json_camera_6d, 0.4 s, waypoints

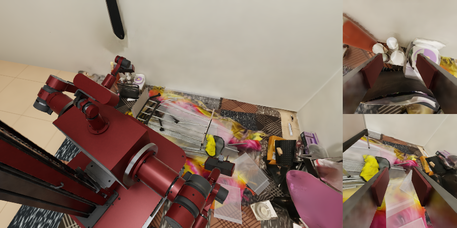R 339 275 1128, 51 -31 80, 86 13 -50, 36. L -393 -370 1593, 1 12 99, 100 0 -1, 56. Camera 1295, 0 -57 -82
{"right": {"position": [0.339, 0.275, 1.128], "rotation": [-0.054, -0.941, -0.335, 0.857, 0.128, -0.498], "gripper": 0.036}, "left": {"position": [-0.393, -0.370, 1.593], "rotation": [0.003, -0.993, 0.122, 1.000, 0.002, -0.011], "gripper": 0.056}}

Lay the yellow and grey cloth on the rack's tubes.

{"right": {"position": [0.350, 0.278, 1.209], "rotation": [-0.112, -0.991, -0.074, 0.950, -0.085, -0.302], "gripper": 0.035}, "left": {"position": [-0.394, -0.370, 1.592], "rotation": [0.003, -0.992, 0.123, 1.000, 0.001, -0.016], "gripper": 0.056}}
